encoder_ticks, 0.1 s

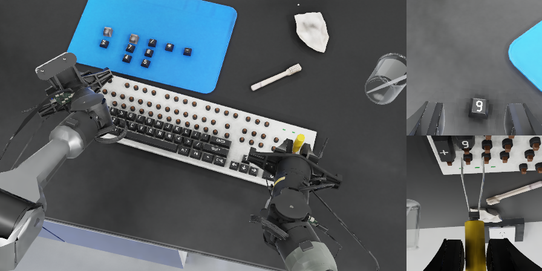R joints 30 106 -67 -70 29 -86, 456 -138 122, 79 -6 -61, 9 100 1, 13. L joints -11 129 -89 65 44 -101, 529 342 45, 52 56 -65, 72 -70 -2, 38. Camera 114 -38 990, 36 8 -93, 21 -98 0
2393,3255,1283,1252,2376,1067,13,1926,3513,1041,2786,2553,902,38

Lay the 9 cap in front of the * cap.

2393,3255,1283,1252,2376,1067,0,1928,3517,1038,2839,2549,904,38
